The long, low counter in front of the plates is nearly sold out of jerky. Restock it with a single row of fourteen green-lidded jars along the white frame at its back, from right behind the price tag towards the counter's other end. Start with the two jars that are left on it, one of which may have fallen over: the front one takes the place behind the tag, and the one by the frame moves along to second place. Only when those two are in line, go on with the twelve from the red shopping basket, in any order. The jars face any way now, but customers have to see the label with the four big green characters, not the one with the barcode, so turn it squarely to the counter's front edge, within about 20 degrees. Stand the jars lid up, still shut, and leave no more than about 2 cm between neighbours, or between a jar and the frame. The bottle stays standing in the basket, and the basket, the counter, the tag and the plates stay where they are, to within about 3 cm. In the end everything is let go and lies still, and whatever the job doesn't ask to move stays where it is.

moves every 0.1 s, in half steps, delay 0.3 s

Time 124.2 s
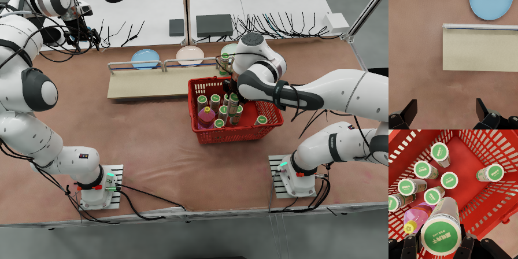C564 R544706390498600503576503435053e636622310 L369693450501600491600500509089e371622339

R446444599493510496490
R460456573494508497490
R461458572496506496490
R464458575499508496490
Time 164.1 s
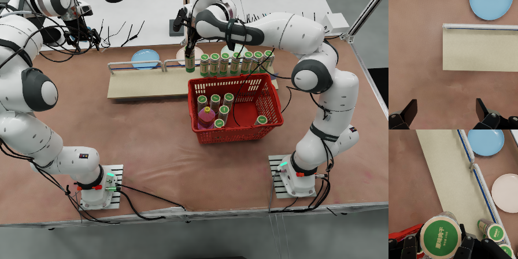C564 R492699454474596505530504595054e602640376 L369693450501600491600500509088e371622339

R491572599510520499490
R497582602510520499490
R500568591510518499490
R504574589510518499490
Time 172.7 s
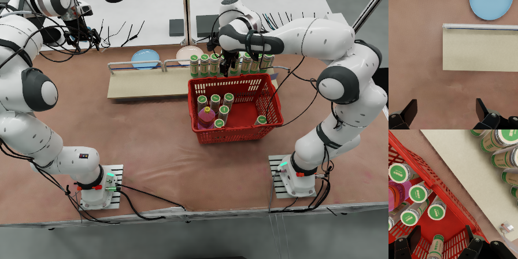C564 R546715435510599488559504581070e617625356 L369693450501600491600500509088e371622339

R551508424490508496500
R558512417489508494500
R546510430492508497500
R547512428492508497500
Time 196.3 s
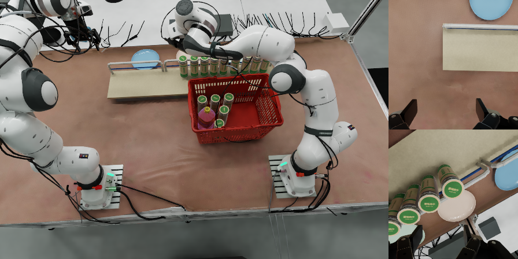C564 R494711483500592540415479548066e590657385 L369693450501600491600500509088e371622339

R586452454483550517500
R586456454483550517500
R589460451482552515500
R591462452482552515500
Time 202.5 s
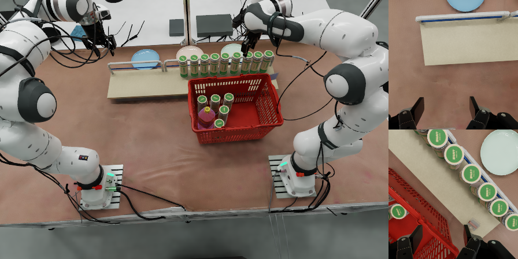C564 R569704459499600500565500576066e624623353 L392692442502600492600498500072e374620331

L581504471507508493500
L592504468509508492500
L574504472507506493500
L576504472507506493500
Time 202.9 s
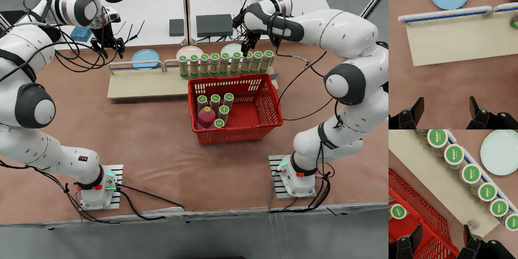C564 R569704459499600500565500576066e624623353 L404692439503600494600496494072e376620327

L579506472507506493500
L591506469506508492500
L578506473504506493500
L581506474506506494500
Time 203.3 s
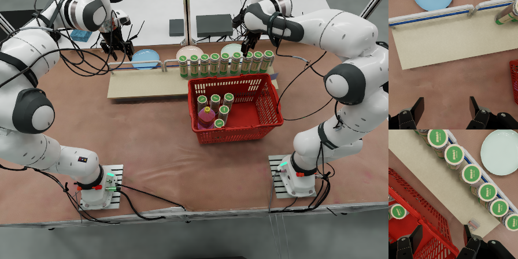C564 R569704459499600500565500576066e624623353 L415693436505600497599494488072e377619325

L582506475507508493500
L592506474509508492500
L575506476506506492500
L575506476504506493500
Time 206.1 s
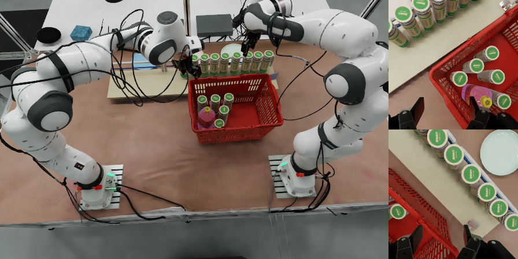C564 R569704459499600501565500576066e624623354 L494705420520597513584490448072e391624336

L590532515507508499500
L599536515508510497500
L586532513507508499500
L589538513506508497500
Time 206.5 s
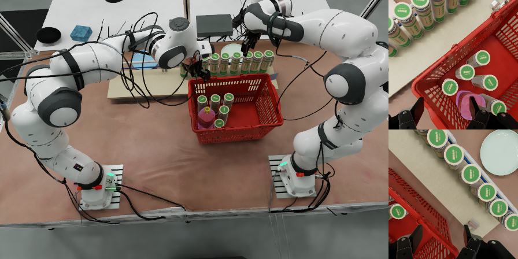C564 R569704459499600501565500576066e624623354 L506709420522596515581491442072e396628341

L590542515507508499500
L598546516508508497500
L582538515508506497500
L581546516508506497500
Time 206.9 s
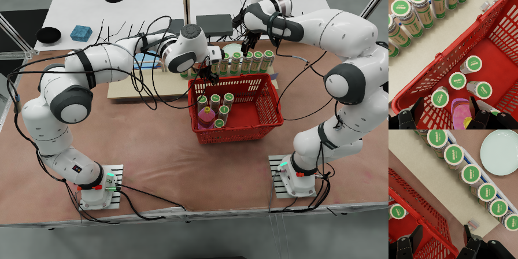C564 R569704459499600501565500576066e624623354 L516713420523596517578493437072e401631346

L579552520508508497500
L585558520510508499500
L573550520508506497500
L572560519508506497500
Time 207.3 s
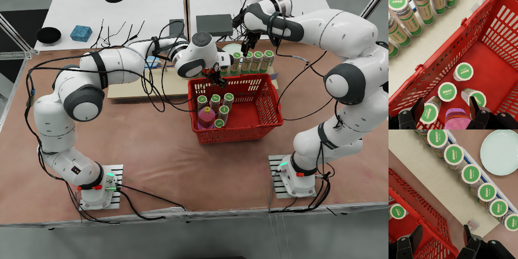C564 R569704459499600501565500576066e624623354 L528720420525595519573495432072e408638351

L571568520508506497500
L568574520508506497500
L558564519507504499500
L547562519507502499500
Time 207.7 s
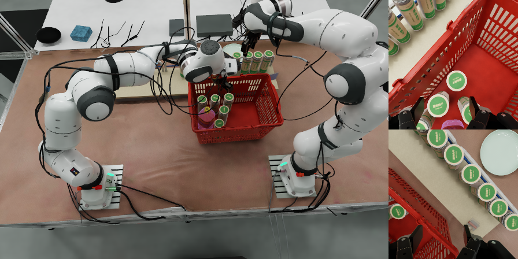C564 R569704459499600501565500576066e624623354 L536727420526594521570496428072e414643354

L535554519
L530548519
L523542517
L521536516
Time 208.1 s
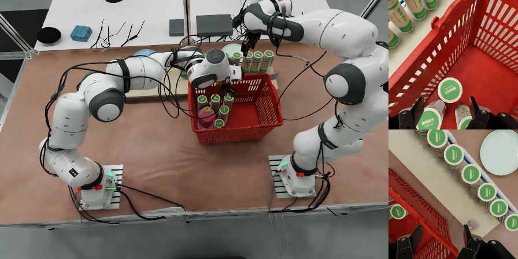C564 R569704459499600501565500576066e624623354 L543738420528594522566498425072e420651357

L520530514
L520526514
L518524513
L517524514
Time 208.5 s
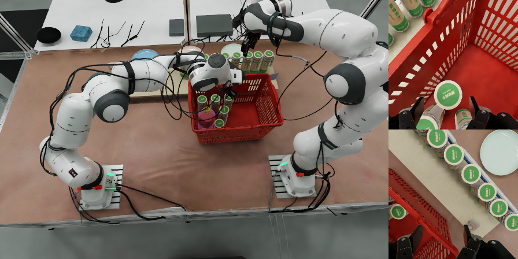C564 R569704459499600501565500576066e624623354 L545744421528594522566498425072e422654358

L517524514504498499500
L515520513
L514518514
L513512513
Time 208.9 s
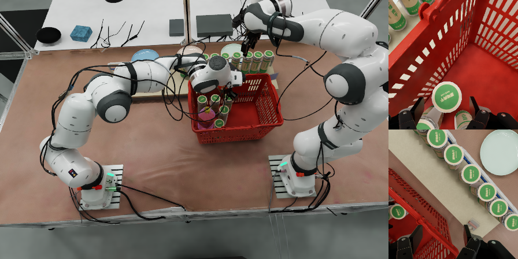C564 R569704459499600501565500576066e624623354 L546746421528594522566498425072e423656358

L513510513
L513506513
L513506513
L513506513
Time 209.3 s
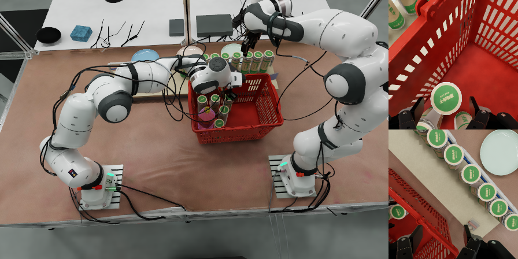C564 R569704459499600501565500576066e624623354 L546748421528593522566498425072e423657359

L511508511
L510508510
L508508506
L504504504
hold
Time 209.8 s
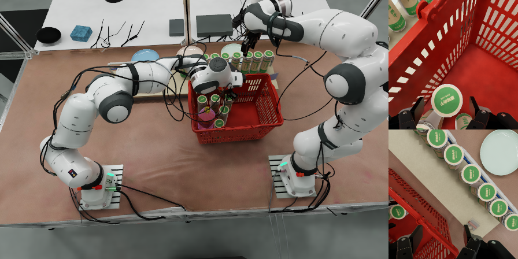C564 R569704459499600501565500576066e624623354 L546748422528593523566499425072e424657359

hold
L497496500
L497496500
L497498497
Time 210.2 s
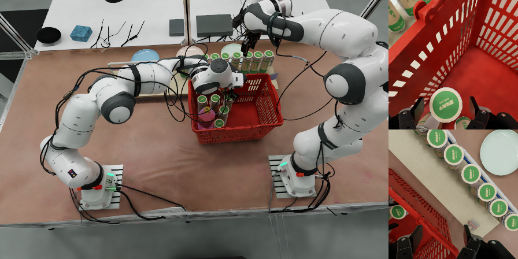C564 R569704459499600501565500576066e624623354 L548749423528593524567499425072e425659359

L497498497
L497498497
L497498497
L497498497
L497498497
L494510497
L492520497
L493534496
L494542497
L497544500
L500538500
L501532501
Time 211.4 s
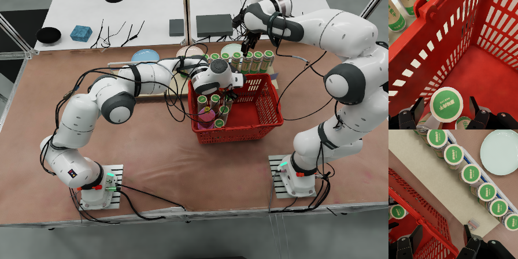C564 R569704459499600500565500576066e624623354 L547750423528593524567499425072e425659359

L503528500
L503526500
L503526500
L503522500
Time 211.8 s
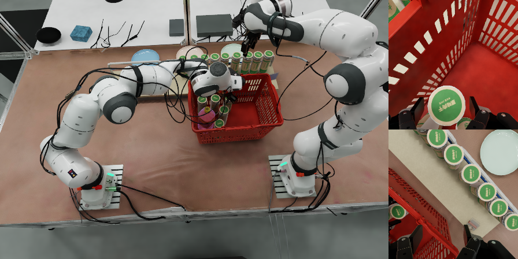C564 R569704459499600500565500576066e624623354 L547755423528593524567499425072e426660360

L500520500
L500516500
L500512500501500499460
L500510500501500499460
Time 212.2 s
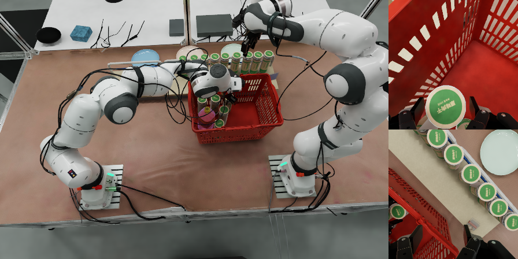C564 R569704459499600500565500576066e624623354 L547758423528593524567499425072e426662360

L499510499501500499460
L499510499501500499460
L499510499500500500460
L497510497500500500460
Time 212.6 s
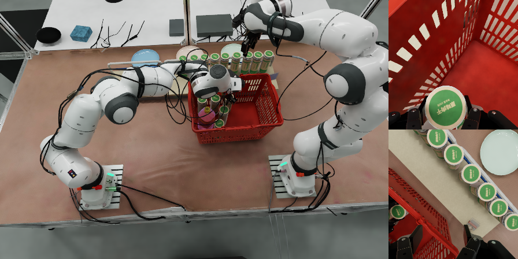C564 R569704459499600500565500576066e624623354 L547758423528593524567499425056e426662360

L497510497500500500460
L497510497
L496510496
L494510497
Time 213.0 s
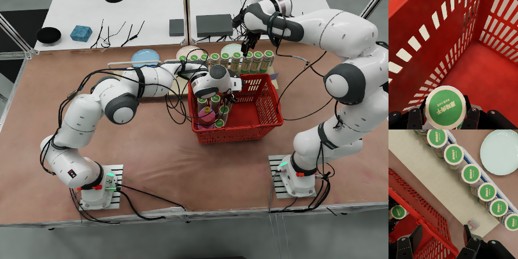C564 R569704459499600500565500576066e624623354 L547758423529593524567499425054e426662360

L493510496
L493510496
L493510496
L493510496
L493510496
L493510496
L493510496
L493510496
L493510496
L493510496
L493510496
L493510496
L493510496
L493510496
R518500501 L493496496
R538500504 L493480496
R569500507 L493454496
R595500510 L493428496
R598500508 L493412496
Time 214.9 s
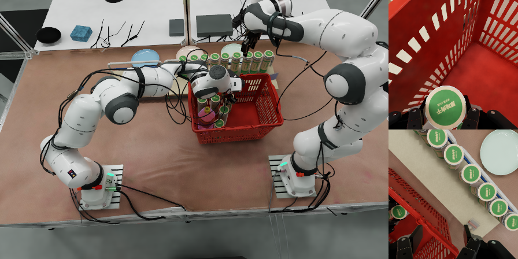C564 R569704459499600500565500576066e624623354 L548758423529592525567499425054e426662360

R599498500 L493390493497502503490
R592498493 L494378491
R588498489 L496370490496506501490
R568498486 L497394492494506500490
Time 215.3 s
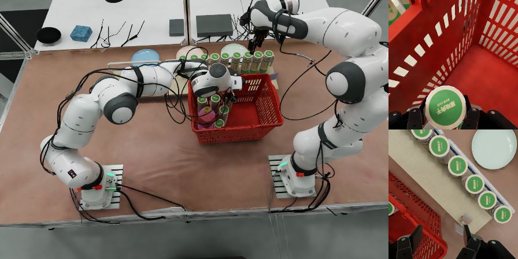C564 R580704463500600500567500574066e625622354 L548754424529592526567500426054e426660359

R558498485 L497396494494508500490
R550500485500496506500 L497396494492510500490
R548500486500496506500 L499388493492510500490
R540500486500496506500 L499402493492510500490
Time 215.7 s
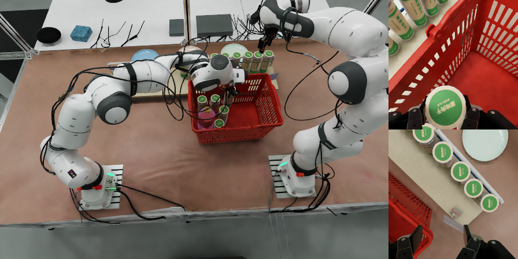C564 R592704464501600500567499574066e627622352 L547739423528592528567502426054e423655357

R533500485500496506500 L499396493493510499490
R526500483501496507500 L500392492492510500490
R523500483501496507500 L499384490492512500490
R518498482501496507500 L501402490492512500490
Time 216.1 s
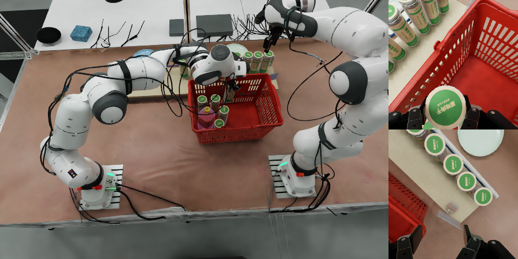C564 R598704465502600500567499574066e628622351 L547728424528592527566502425054e422652355

R514498483501496507500 L496398493493512499490
R509498483501496507500 L490396493492512497490
R506500483501494507500 L487398493492512497490
R506500483501494507500 L472396500492512497490
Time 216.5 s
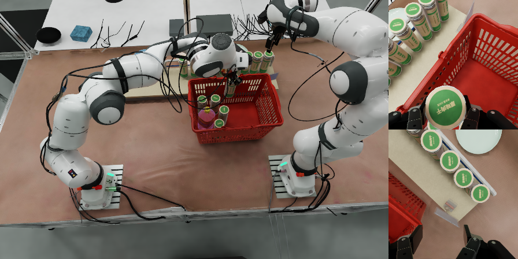C564 R601704465502600500567499574066e628621351 L547716424528592527565503424054e421650354

R506500483501496507500 L455396505492512500490
R503500486501496507500 L452408505492512500490
R501498490 L439418510492514500490
R499500496 L431426512492514497490
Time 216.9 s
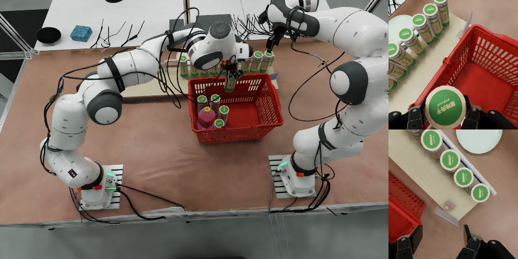C564 R601704465502600499567499574066e628621351 L546706425529592527564502423054e420649354

L421434514492514497490
R497502503 L429448505493512499490
R497502506 L424456505493514499490
R497502506 L421462502494514500490
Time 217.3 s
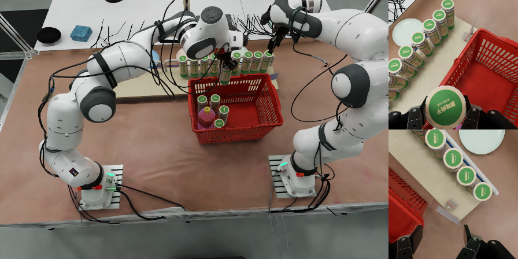C564 R602704463499600500566500575066e628621347 L539696430529592526563502422054e416645354

R497500506 L414466507493516499490
R499500504 L432468503494514497490
R499500504 L429472505496514496490
R499500504 L428476507497514497490
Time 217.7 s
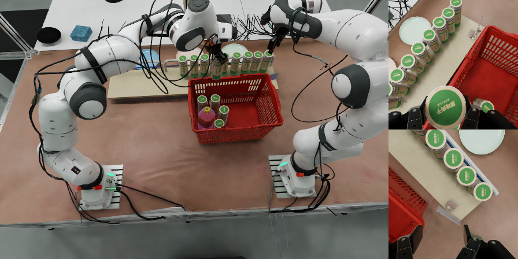C564 R602704462499600500566500576066e628621347 L527692436529593524561501421054e409640353

R499500504 L419480510497514497490
R499500504 L434478504497512497490
R499500504 L431482507497512494490
R499500504 L429484508497514494490
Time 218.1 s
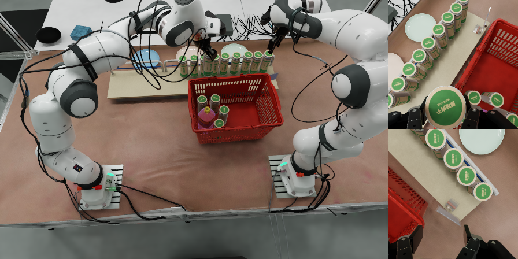C564 R602704462499600500566500576066e628621347 L516691441529593523559501419054e402635352

R499500504 L424488514497514494490
R499500504 L439486507499514496490
R499502504 L438490508499512496490
L439494510500514494490
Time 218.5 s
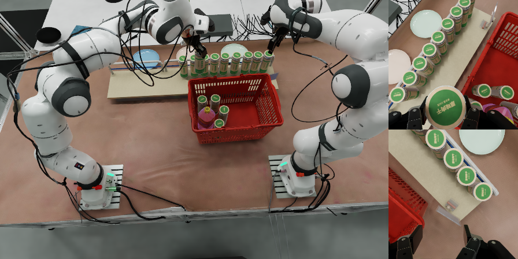C564 R602704462499600500566500576066e628621347 L505692446529593521558500418054e397632351

L431498515500514494490
L441496511500514494490
L438498514499512496490
L439502515499512496490
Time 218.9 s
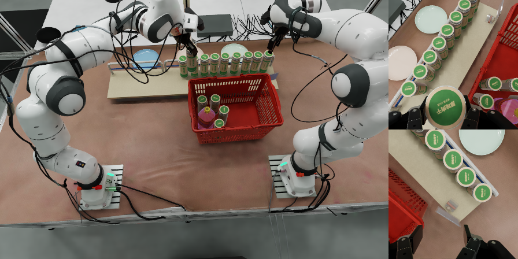C564 R602704463499600500566501576066e628621348 L496694450530593521556500417054e393631350

L436506521500514494490
L449500517500512494490
L449506520500512494490
L450512521500512494490
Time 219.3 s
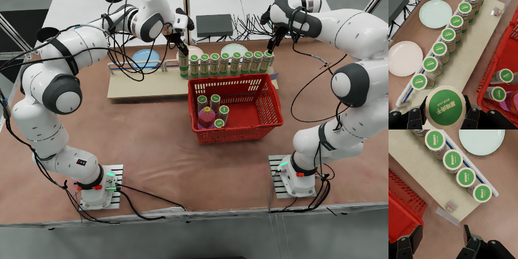C564 R601704463499600500566501576066e628621348 L484699456530593520554500416054e390629350

L449518525500514492490
L463510517500512492490
L466518522500512492490
L472526525501512493490
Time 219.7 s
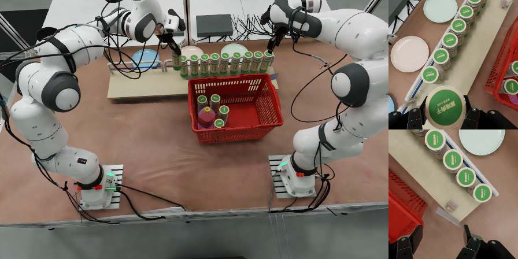C564 R602704463499600500566501576066e628621348 L474704462530594519553500415054e387629351

L472536534500514492490
L484528530500514492490
L490538535500514492490
L498544538500512492490
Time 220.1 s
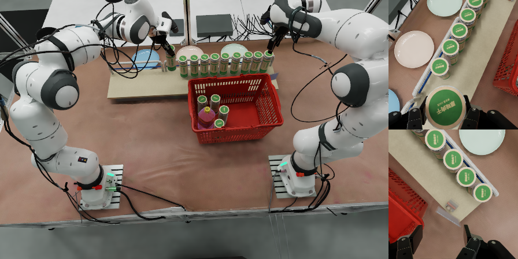C564 R602704463499600500566501576066e628621348 L466710466530594519551501414054e385630353

L500554542500512492490
L504542535500512492490
L514546537500512492490
L524548538500512492490
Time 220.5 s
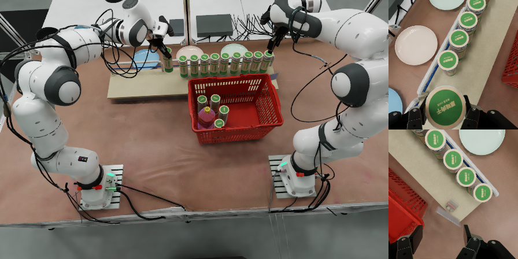C564 R602704463499600500566501576066e628621348 L461719471530594518549501413054e384632357

L531548543500512492490
L532540541501512493490
L534534540503512494490
L534524537504510496490
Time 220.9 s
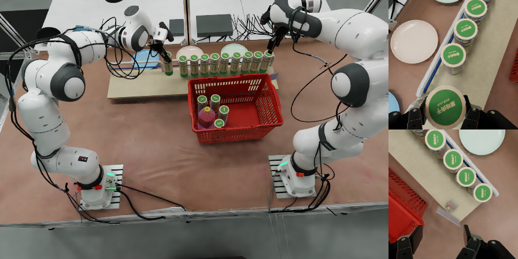C564 R602704463499600500566501576066e628621348 L460731475531594516548499412054e385636363

L535514533504510496490
L532508530504510496490
L528500528504508496490
L524498527504508496490
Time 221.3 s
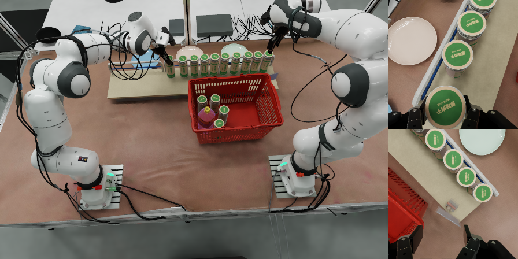C564 R601704463499600500565501576066e628621348 L461739477533593515547498412054e385641368

L523496526504508496490
L523494526504508499490
L523490523504508499490
L523488523504508499490
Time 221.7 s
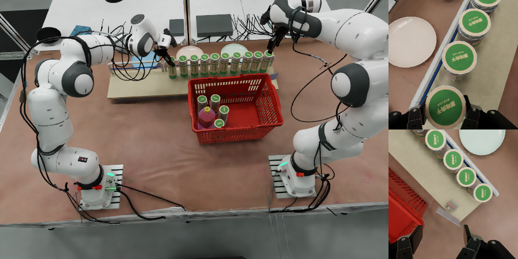C564 R601704463499600500565501576066e628621348 L463744479533593515547497412054e387644371

L521492521503508497490
L520492520503506497490
L518492518503506497490
L517492517503506497490
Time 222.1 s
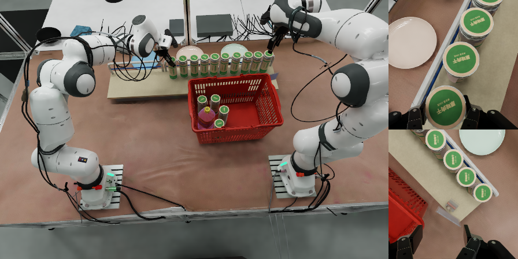C564 R601704463499600500565501576066e628621348 L464745480533593515546498411054e387645372

L515492516503506497490
L515492516503506497490
L515492516503506497490
L515492516503506497490
L511492511501506499490
L507492507
